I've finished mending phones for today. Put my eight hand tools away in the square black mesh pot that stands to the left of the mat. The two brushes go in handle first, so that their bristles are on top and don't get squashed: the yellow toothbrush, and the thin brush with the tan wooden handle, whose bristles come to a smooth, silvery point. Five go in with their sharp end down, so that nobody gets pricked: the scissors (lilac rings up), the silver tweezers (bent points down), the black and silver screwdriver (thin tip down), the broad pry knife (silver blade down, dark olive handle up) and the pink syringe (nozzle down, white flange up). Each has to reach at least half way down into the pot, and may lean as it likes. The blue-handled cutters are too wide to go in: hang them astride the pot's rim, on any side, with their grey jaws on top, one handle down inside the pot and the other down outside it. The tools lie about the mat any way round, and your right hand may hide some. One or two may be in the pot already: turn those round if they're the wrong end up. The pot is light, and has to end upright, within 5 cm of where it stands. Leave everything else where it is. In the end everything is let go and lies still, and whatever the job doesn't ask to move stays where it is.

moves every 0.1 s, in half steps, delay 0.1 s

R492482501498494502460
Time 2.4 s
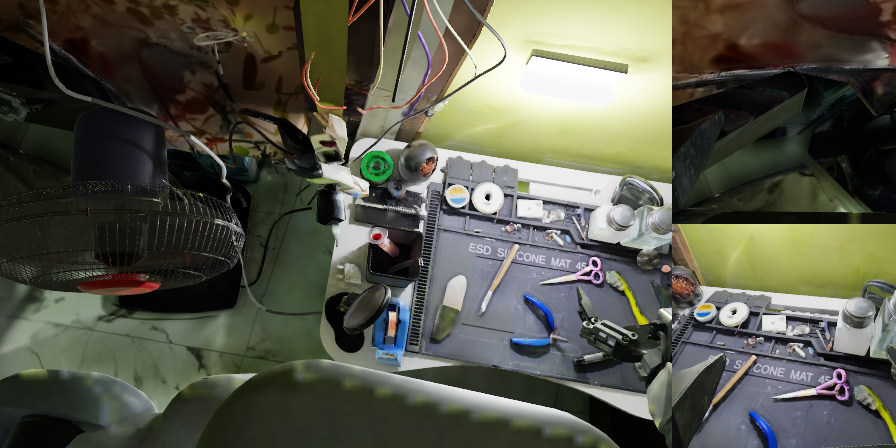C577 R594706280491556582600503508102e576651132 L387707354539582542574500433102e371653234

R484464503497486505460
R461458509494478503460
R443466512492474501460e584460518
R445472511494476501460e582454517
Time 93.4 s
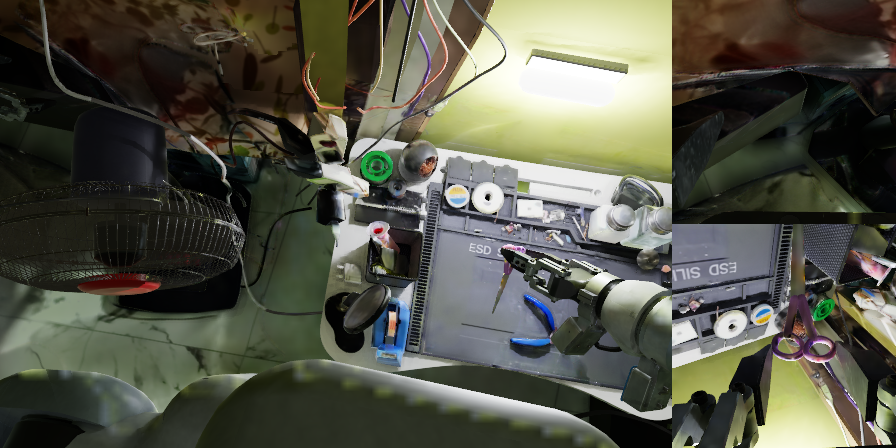C577 R558701289451570552415449489043e629634167 L387707354539582542574500433102e371653234

R458480503525472506490e522450523
R457486499523470506490
R458486501523470506490
R460488503525470506490
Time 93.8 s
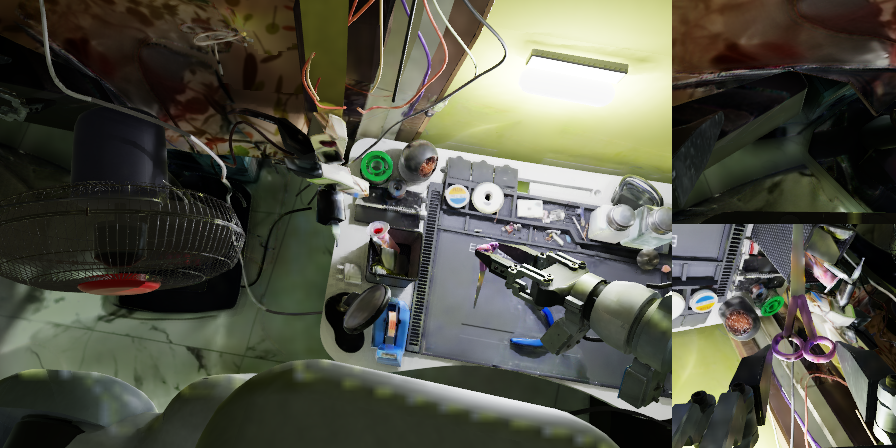C577 R549697289436558551423449462043e632628171 L387707354539582542574500433102e371653234

R460488503526470508490
R462490502525472506490
R464492504527472506490
R464492502527472506490
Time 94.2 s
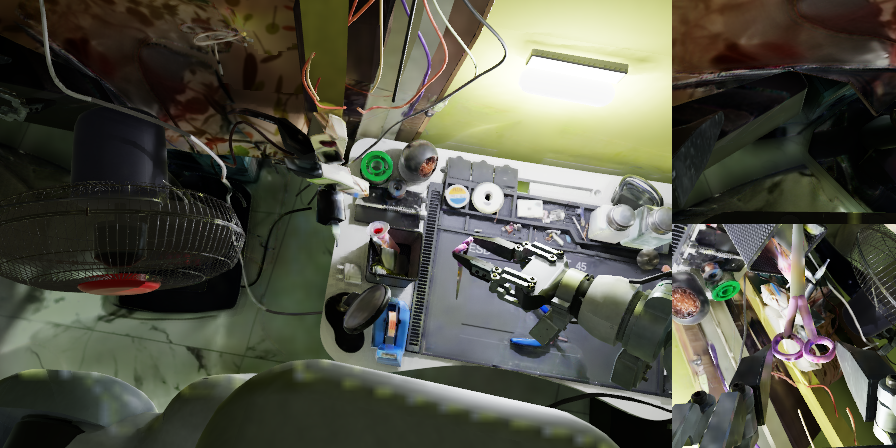C577 R540694289424545547436455438043e636622182 L387707354539582542574500433102e371653234

R470498501527472504490
R472498501527472504490
R476502500527472504490
R480502499527472506490
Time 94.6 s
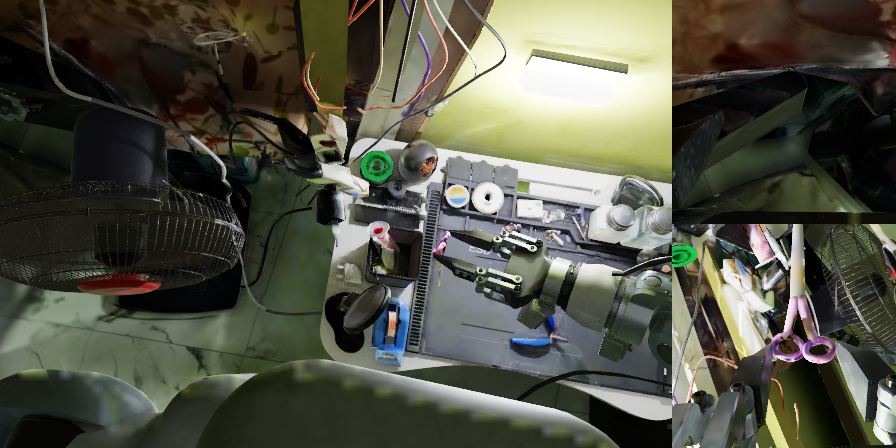C577 R533692290413532538452467419043e641612203 L387707354539582542574500433102e371653234

R482502501529472503490
R482502503529472503490
R488500504519484503490
R490502504516488501490e499520520
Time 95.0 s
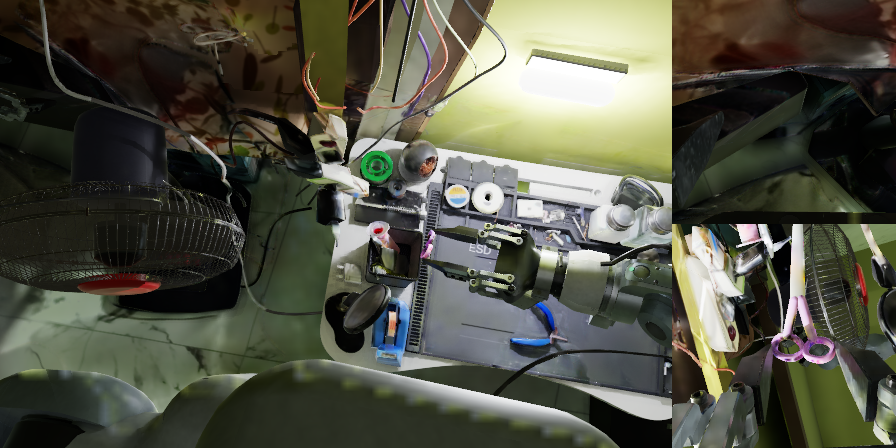C577 R529692289406523527469482407043e640610221 L387707354539582542574500433102e371653234

R486500502519484503490e499528518
R487496506521484503490
R487500506516486501490
R487500506514488502490
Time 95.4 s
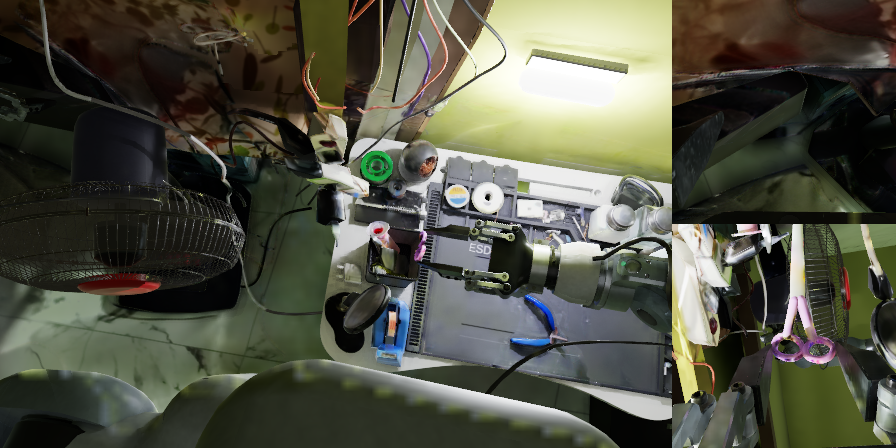C577 R526693289404519520478494403043e640613225 L387707354539582542574500433102e371653234

R487500506514490502490e500528510
R491500506511492502490e501532496
R497498505506498501490
R499498506
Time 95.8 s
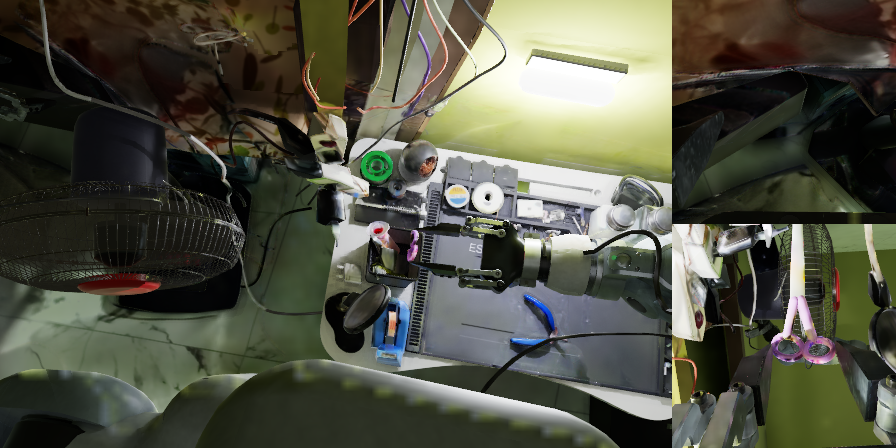C577 R524694289402516515485501401043e639617228 L387707354539582542574500433102e371653234

R499494504
R498494502
R498494502
R498494502
R500496502
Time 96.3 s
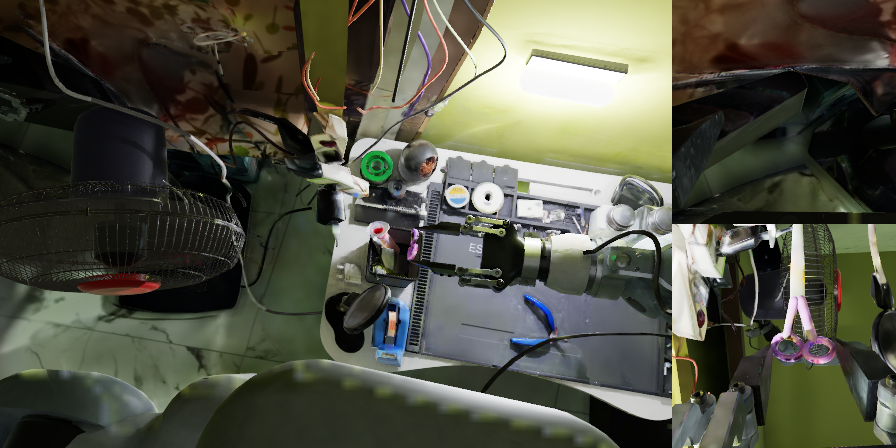C577 R524693289403516516484502401043e640618228 L387707354539582542574500433102e371653234

hold
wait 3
R498518500500500498490
R498534500499500496490
R495554497499498494490
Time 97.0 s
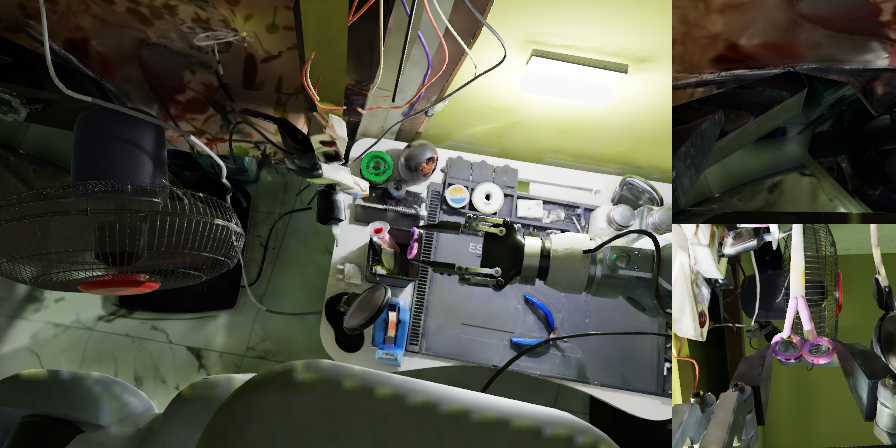C577 R524695290403517516484502401043e639618229 L387707354539582542574500433102e371653234

R495564497499498492490
R493566497498500490490
R496558499499500492490e493524521
R495542497
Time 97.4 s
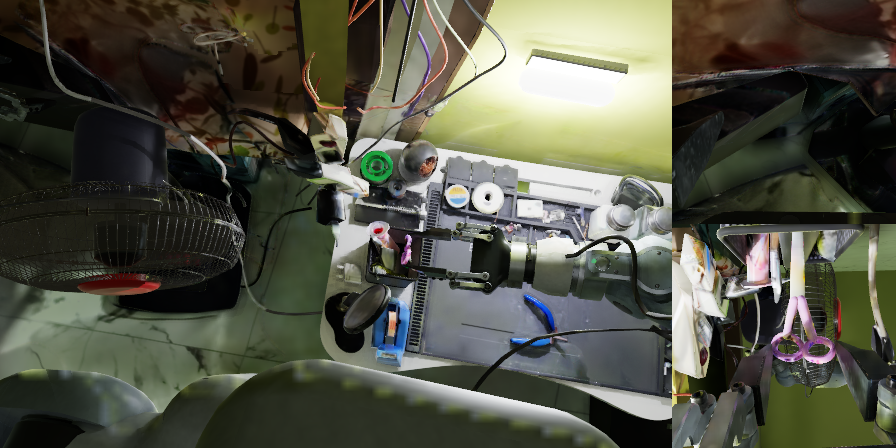C577 R523706290404522515485503401043e638621234 L387707354539582542574500433102e371653234

R498534500499500496490
R496530499
R496528499499500496490
R496524499
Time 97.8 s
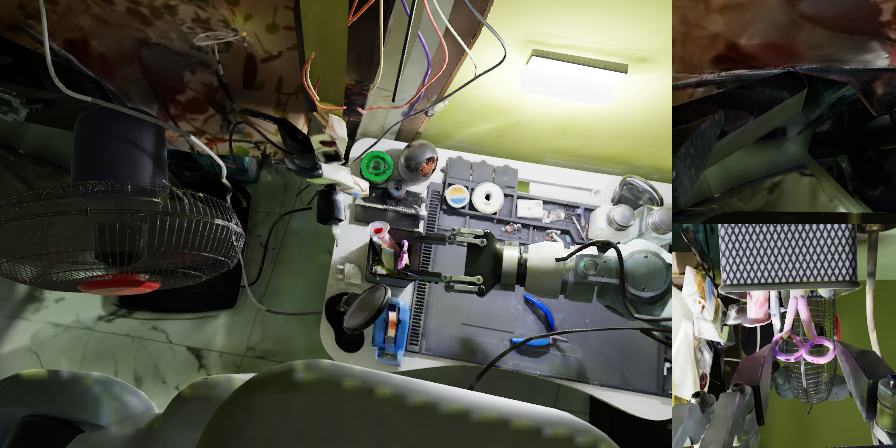C577 R523713290404525515485504401043e637624237 L387707354539582542574500433102e371653234

R498514498
R498512498
R498514498500500498490
R498516498
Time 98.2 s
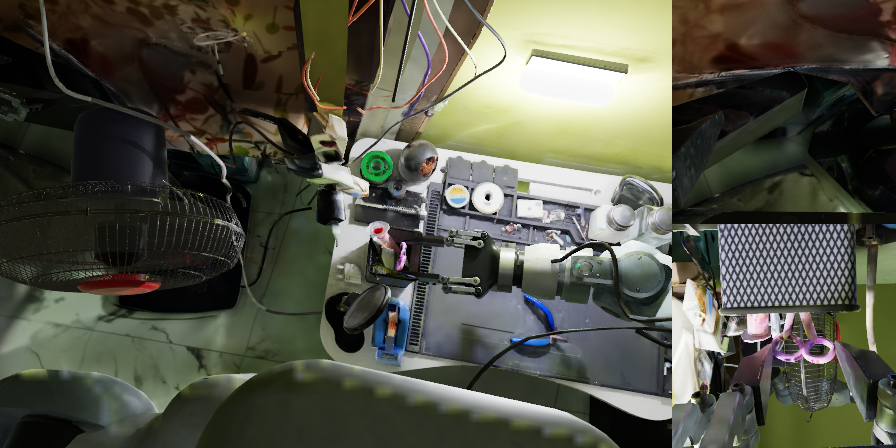C577 R523716290405526515485504401043e636625238 L387707354539582542574500433102e371653234

R498516498
R496516499500500498490e493500517
R496510499500500498514e494496515
R497504496500498498509
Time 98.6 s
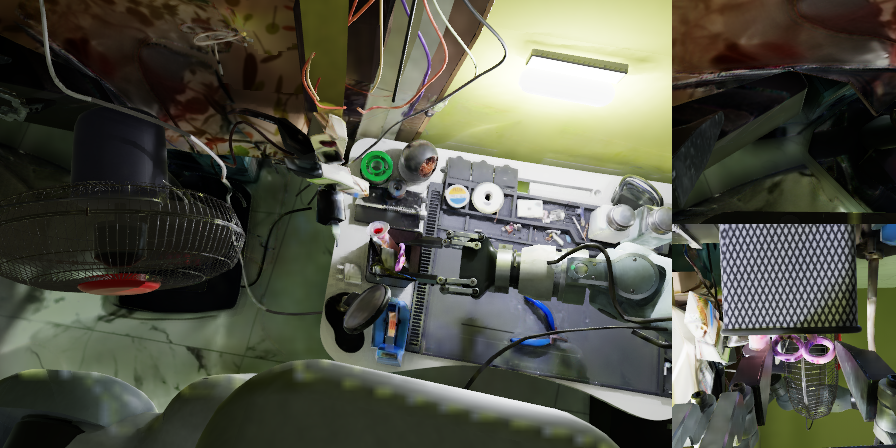C577 R523718290405528516485504401044e636626240 L387707354539582542574500433102e371653234

R497500496500498500507
R497500496
R497502496
R497502496
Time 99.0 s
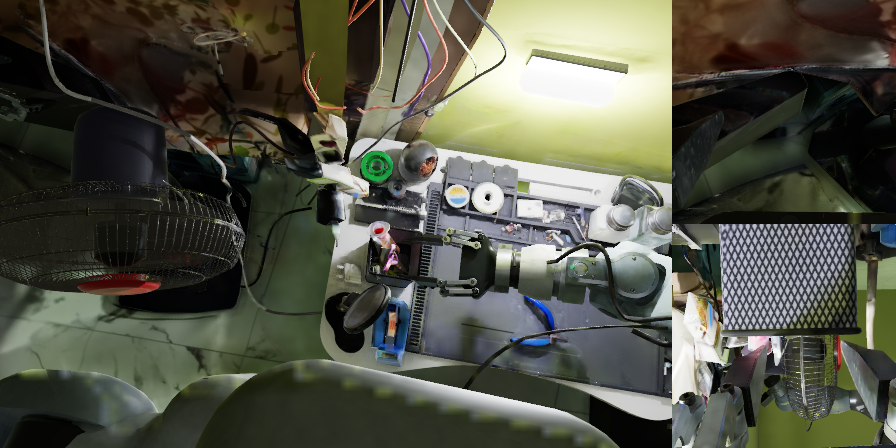C577 R523718290405528515485504401051e635625241 L387707354539582542574500433102e371653234

hold
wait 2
R510494498
R520486497
R532468499
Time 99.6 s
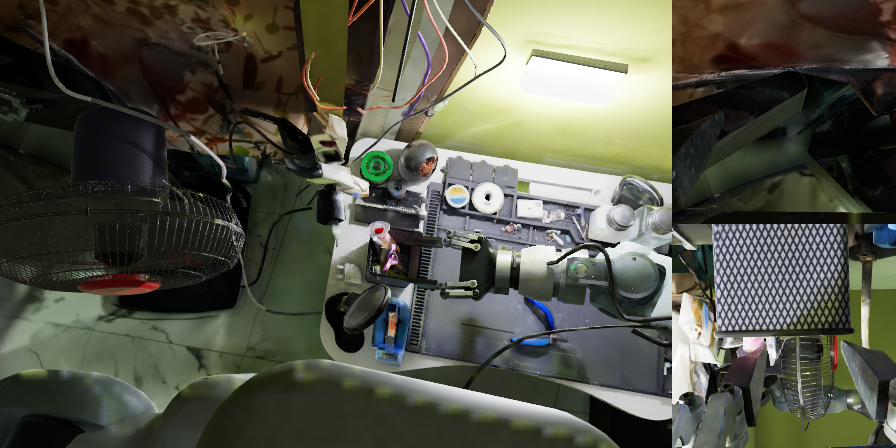C577 R523718289405528514486503401051e636625240 L387707354539582542574500433102e371653234

R536456498
R551464489499504494474
R562474482496508488474
R552482481496508488482
